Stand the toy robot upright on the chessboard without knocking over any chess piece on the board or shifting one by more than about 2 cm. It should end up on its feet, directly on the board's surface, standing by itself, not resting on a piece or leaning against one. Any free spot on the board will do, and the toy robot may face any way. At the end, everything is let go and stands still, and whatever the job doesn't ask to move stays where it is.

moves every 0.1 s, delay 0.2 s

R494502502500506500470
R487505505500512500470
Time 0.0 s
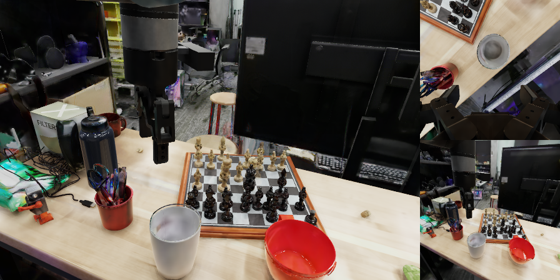C528 R481558351497600499543500410085

R471511511500519500472
R459516516500522499486
R445522521500527499500
R439525523500529500500
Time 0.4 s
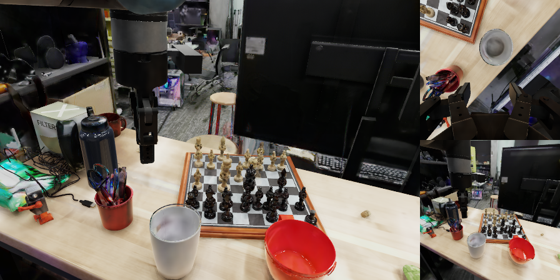C528 R473561355498600500524500403055

R434528524500532500500
R434528524499532500500
R434528524499533499500
R435527523499533500500
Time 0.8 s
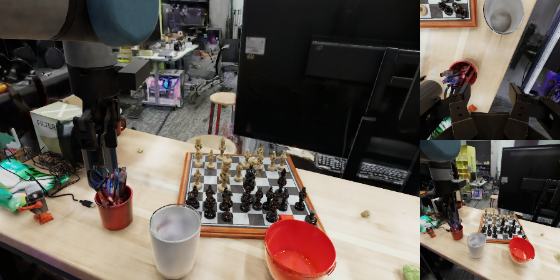C528 R451569364499600501486501401055

R435529522499532500500
R435530522499530500500
R436532523499526499500
R438533523499524499500
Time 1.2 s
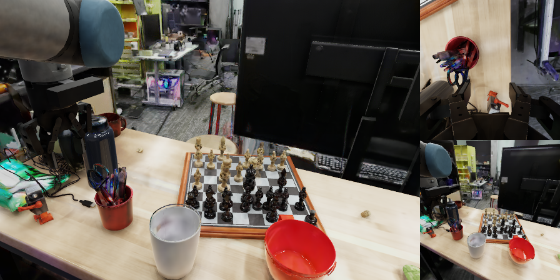C528 R430577371499600501452501412055

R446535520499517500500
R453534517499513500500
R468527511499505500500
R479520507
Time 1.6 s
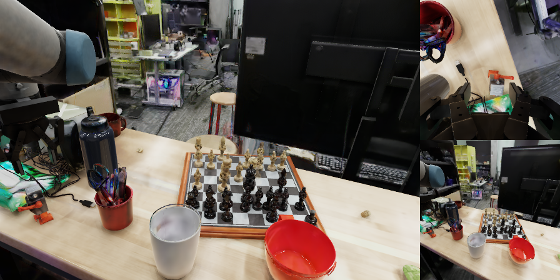C528 R408590380500600500429500429055

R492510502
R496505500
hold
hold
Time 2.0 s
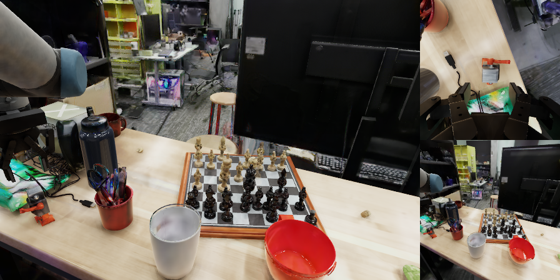C528 R402595382500600500428500431055

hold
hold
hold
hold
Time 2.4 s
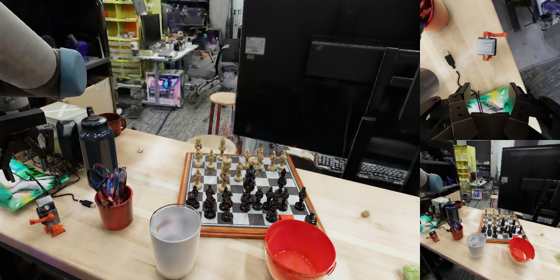C528 R402595382500600500428500430055

R507502494500502500500
R513503489500504500500
R527509478500505500500
R536514471500505500500
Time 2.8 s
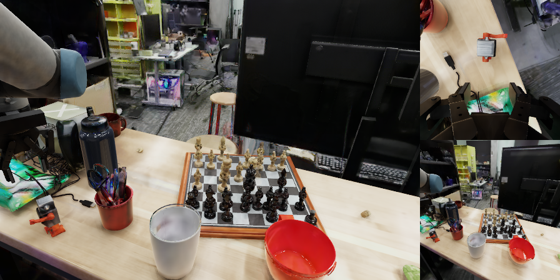C528 R404596380500600500427500432055

R530524477500503500500
R515529490
R503527500
R502521500
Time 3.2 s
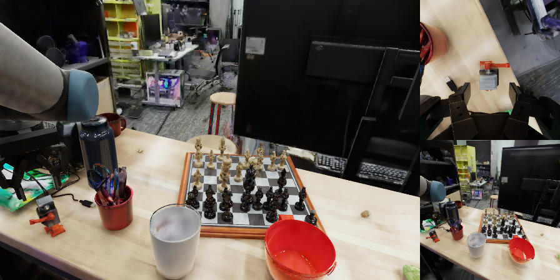C528 R413603373500600499424500435055

R502511500
R502506500
hold
hold
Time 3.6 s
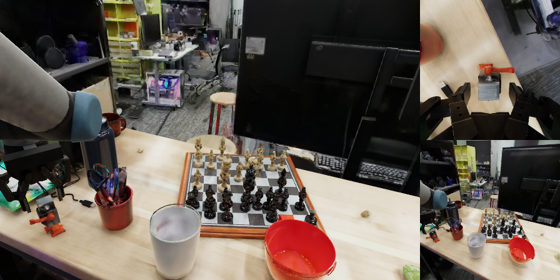C528 R413608373500600500424500435055

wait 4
R500500500500501500460
R500500500500501500460
R500500500500500500460
R500500500500500500461
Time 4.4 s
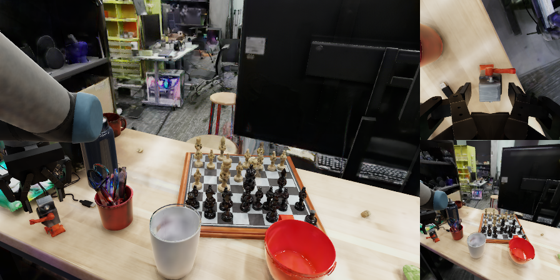C528 R414608373500600500424500436038

R500500500500500500473
R500500500500500500473
R500500500500500500473
hold
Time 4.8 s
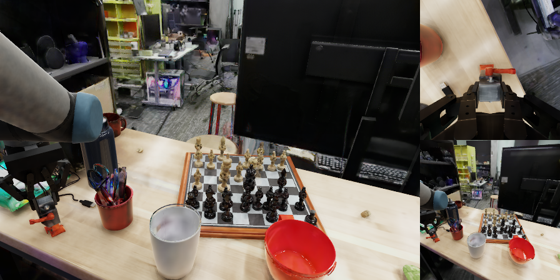C528 R414608373500600500424500435027

hold
hold
hold
R500492500
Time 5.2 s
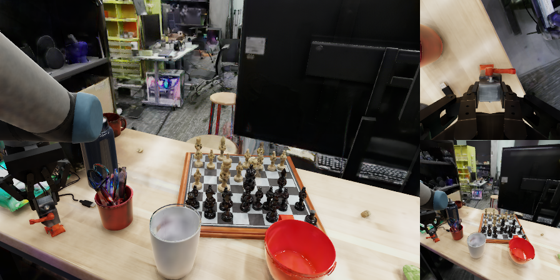C528 R414608373500600500424500435027

R500485500
R500465500
R500451501
R500435502
R500431502501499500490
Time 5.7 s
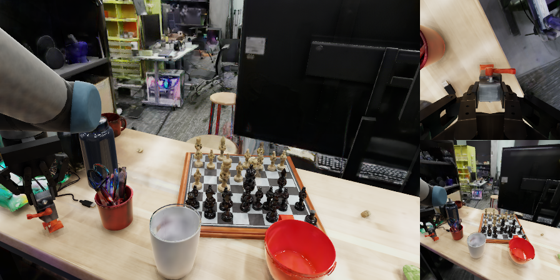C528 R414599372500600499424499435027

R508429506501497500490
R515431510501495500490
R532443520501493500490
R543454527501493500490
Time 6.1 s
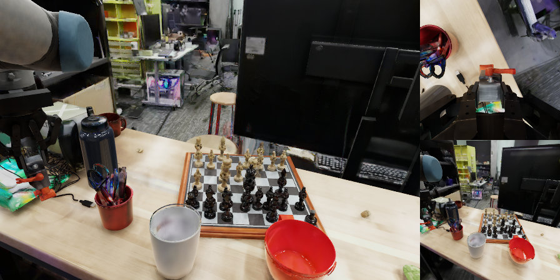C528 R415578373500600499425499434027

R555474533501492500490
R558485535501492500490
R560495536500491500490
R560496537500490500490
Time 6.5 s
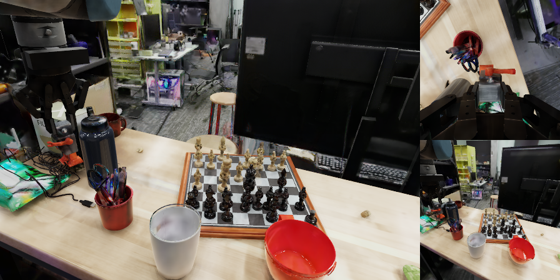C528 R431564383500600500431500427027

R560498537500490500490
R561498537501489500490
R561499537501490500490
R560500537501489500490
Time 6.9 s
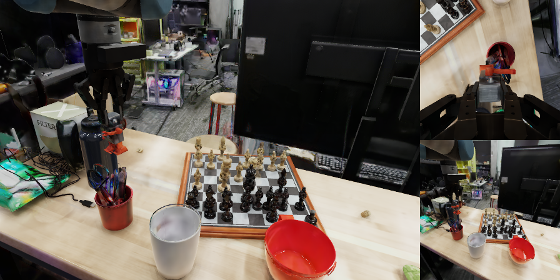C528 R452564395500600499441499419027

R560503537500490500490
R560506537500490500490
R560510536500491500490
R559513535501491500490
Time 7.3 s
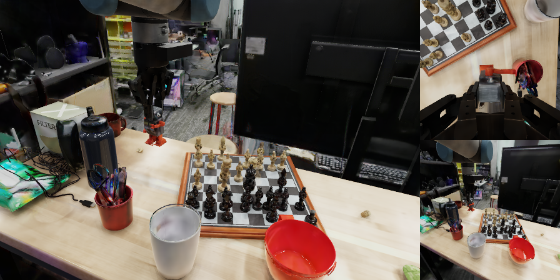C528 R474565408500600500452500412027

R554516533501492499490
R550517531501493499490
R536513523500494500490
R526509516500495500490
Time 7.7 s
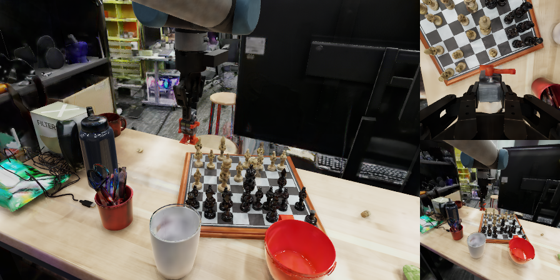C528 R494570420500600500461500408027

R511503508
R505501504
R501498501
R501498501
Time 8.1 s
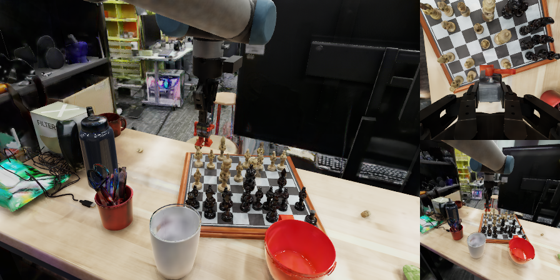C528 R502574425500600500466500406027

R501498501
R500498501
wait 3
R501507501
R503515501
R503533501
R503545500
R502555500
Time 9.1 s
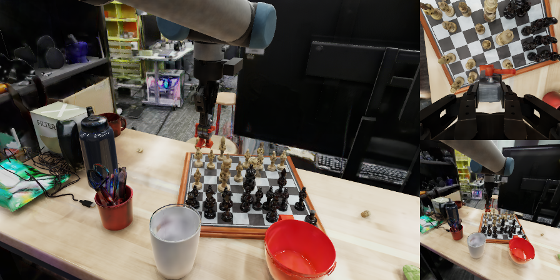C528 R503578426501600500466500406027

R501555499
R500545499
R500534498
R500522499
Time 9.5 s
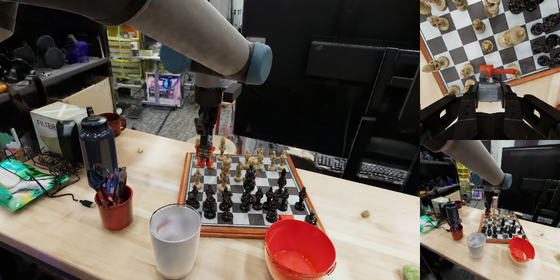C528 R504594426501600500466501406027

R500518498
R500510499
R500506498
R499503499
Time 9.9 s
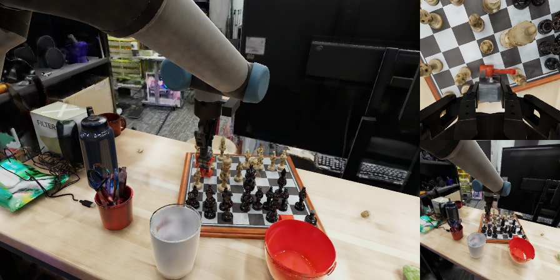C528 R504602426501600500466501406027

R499502499
R500502499
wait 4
R499501500500500500523
R500500500500500500523
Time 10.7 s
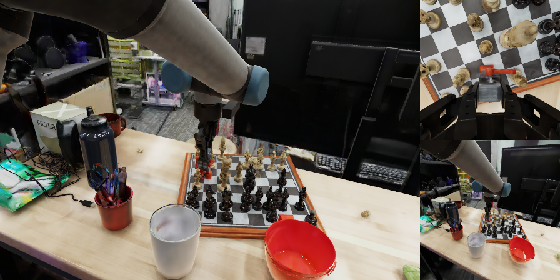C528 R504603426500600500466500406027

R500500500500500500523
R500500500500500500515
hold
hold
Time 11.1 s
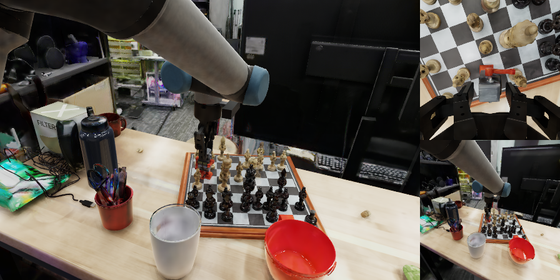C528 R504603426500600500466500406048

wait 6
R500494500
R500487500
R500473500
R500462500
R500453501
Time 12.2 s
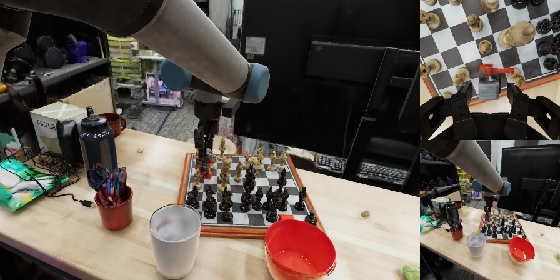C528 R504600426500600500466500406050

R500449501
R501458501
R500469501
R500484501
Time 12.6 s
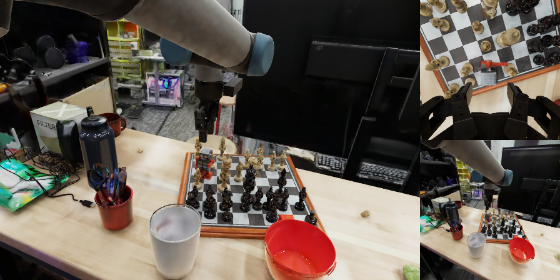C528 R504586426500600499466499406050

R500490501
R500495500
R500495501
R500495501
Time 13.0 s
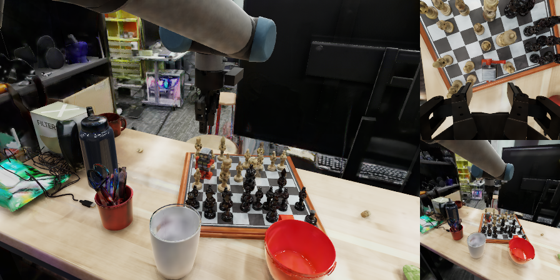C528 R504582426500600499466499406050

R500496500
hold
hold
hold
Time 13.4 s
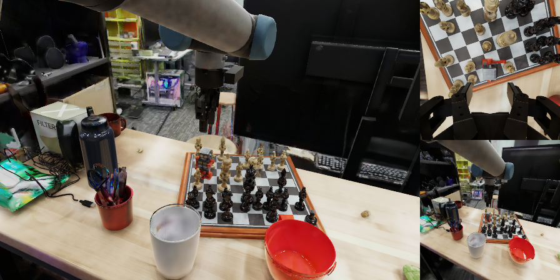C528 R504580426500600500466500406050

hold
hold
hold
hold
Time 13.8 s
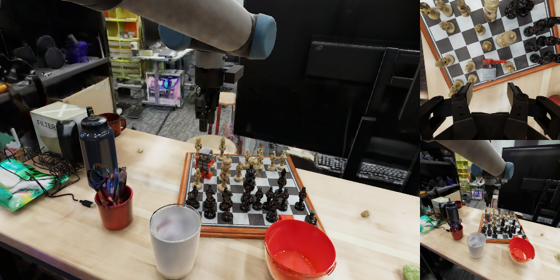C528 R504580426500600500466500406050

hold
hold
hold
hold
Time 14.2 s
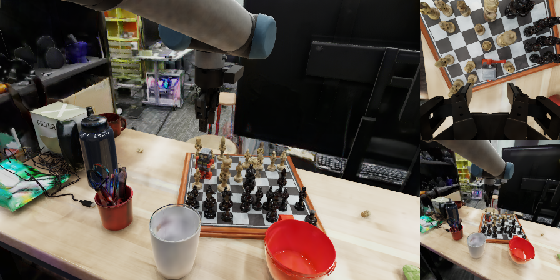C528 R504580426500600500466500406050

hold
hold
hold
hold
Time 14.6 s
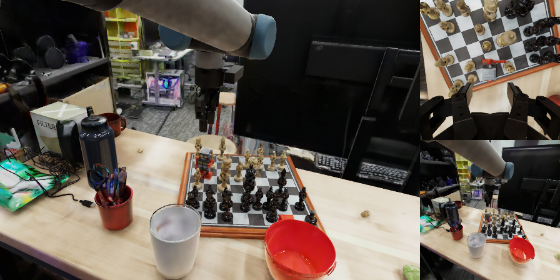C528 R504580426500600500466500406050

done
